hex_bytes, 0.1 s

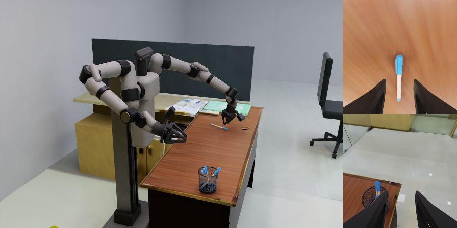R 52 558 1237, 94 32 -11, -12 0 -99, 35. L 370 804 2037, -19 97 18, -68 0 -73, 34. Base. Camera 857, 0 34 94, 100 0 0

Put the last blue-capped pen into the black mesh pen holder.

8008008008008008009C78007FC8148008008009B8800800800
